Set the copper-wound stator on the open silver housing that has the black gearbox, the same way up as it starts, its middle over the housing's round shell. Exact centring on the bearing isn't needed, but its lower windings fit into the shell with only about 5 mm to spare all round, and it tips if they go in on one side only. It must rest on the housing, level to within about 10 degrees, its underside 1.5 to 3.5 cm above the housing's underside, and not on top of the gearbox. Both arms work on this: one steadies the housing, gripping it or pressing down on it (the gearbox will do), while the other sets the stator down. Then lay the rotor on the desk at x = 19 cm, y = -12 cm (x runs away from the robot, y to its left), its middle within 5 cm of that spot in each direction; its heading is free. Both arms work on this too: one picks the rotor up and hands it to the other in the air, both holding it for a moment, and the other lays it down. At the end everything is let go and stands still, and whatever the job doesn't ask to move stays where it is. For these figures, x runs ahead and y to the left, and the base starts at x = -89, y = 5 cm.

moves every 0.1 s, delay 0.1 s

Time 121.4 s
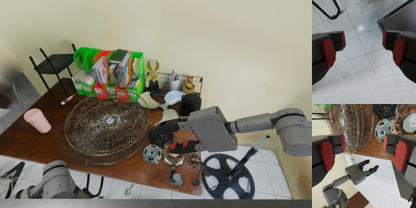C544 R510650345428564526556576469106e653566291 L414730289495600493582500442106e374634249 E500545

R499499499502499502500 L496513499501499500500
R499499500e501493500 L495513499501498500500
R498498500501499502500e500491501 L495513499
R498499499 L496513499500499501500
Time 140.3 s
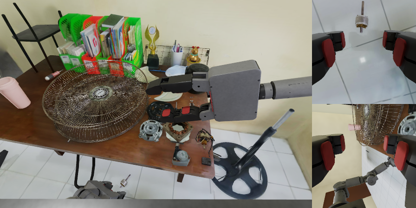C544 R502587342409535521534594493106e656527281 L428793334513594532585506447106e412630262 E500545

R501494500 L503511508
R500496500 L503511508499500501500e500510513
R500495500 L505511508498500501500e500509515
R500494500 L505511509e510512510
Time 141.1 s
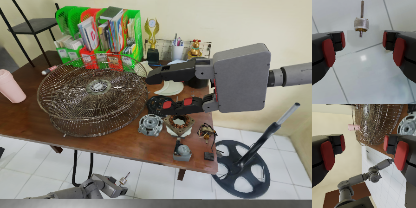C543 R503577342409535521534594492106e654519276 L432790339510595529585507447106e411627271 E500545

R500494500 L502506504499500500500e498503512
R500496500 L502506506
R500497500 L502506505499500501500
R500497500 L502505504
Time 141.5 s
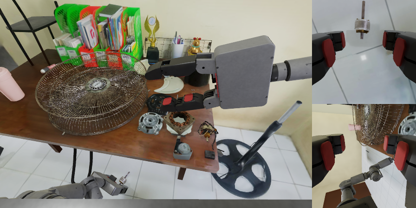C544 R502573343409535523534594492106e651516273 L430789345510596528583507445106e409625278 E500545

R500497500 L502505504
R500496500 L502504504
R500497500 L502504503499500500500
R500496500 L502504502
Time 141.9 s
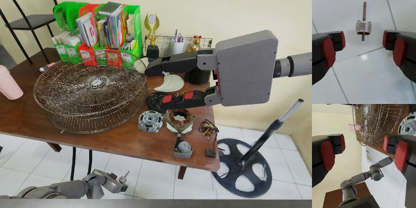C544 R500573342409535520534594493106e651517275 L430790343509596527585507448106e410626276 E500545

R500497499 L501504502
R500498500 L501503502
R500498500 L501503501
L501503502499500501500
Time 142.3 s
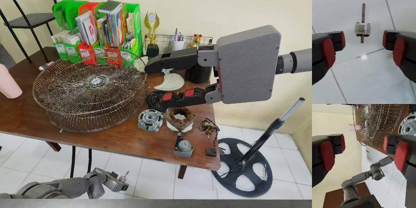C544 R503569341409535521534594493106e654514272 L434787343509596527584507447106e413623278 E500545

R500498500 L500503502
L501503500
L501503500
L501502502
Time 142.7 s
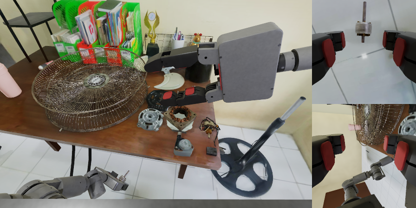C544 R504568340409535522534594492106e653513270 L434788344508596526584507446106e413623279 E500545

L501502502
L501502501
L501503501
L501503501
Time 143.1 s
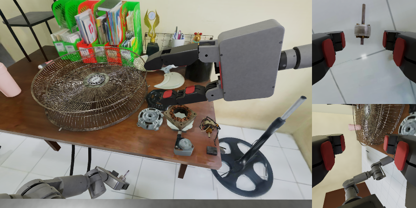C544 R504567340409535522534594492106e653513269 L435788345508596526584507446106e413623279 E500545

L501503501
L501502501499500500500
hold
hold
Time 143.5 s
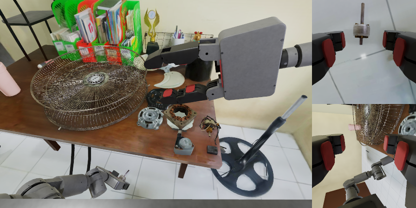C545 R501566341409535521534594493106e651512273 L433787345508596525585507448106e412623280 E500545

hold
hold
hold
hold
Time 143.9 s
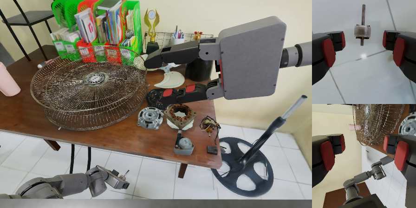C545 R501566342409535521534594493106e651512272 L433787346508596525585507447106e412623280 E500545

hold
hold
hold
hold
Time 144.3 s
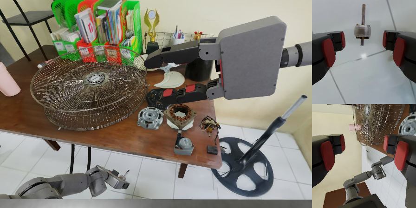C545 R501566342409535521534594493106e651512272 L433787346508596525585507447106e411623280 E500545

hold
hold
hold
L500505503498500501500
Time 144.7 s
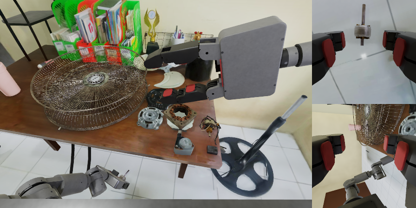C545 R501566341409535521534594493106e650512272 L433787346508596525585507447106e412623281 E500545

L501508506496501501500
L501507506497501500500
L502506506498500500500
R500497500 L501506505497500501500
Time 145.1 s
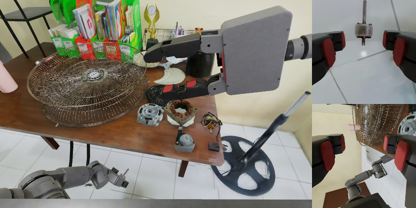C544 R496561342409535521534594492106e644510270 L427784348507597521584506445106e408620286 E500545

R500495500 L501507504497500501500
R500495499 L500505503
R500493500 L500505503499501500500
R500492500 L500505502498501500500
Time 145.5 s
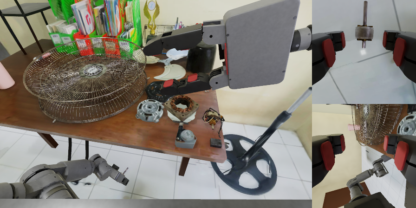C544 R495555342409535522534594492106e640506267 L426779351506598518583505444106e407615290 E500545

R500494499 L501505503
R501496500 L500505503498500500500
R500495500 L500504501e499509502
R500496500 L501505502e500508500
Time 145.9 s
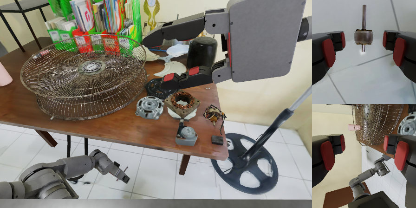C544 R500548341409535523534594492106e644502263 L433774351507598516582503443106e411613289 E500545

R500495500 L499504501
R500496499 L500504501
R501496500 L500503500
R500496500 L500503500
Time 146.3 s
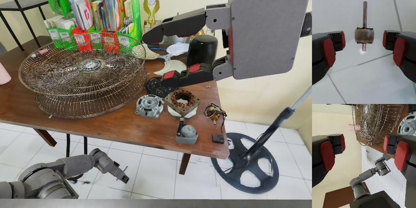C544 R500547342409535521534594492106e644502266 L432775352507599515583503444106e411615290 E500545

R500498500 L500504501
L501503501
L501502500
L501503500
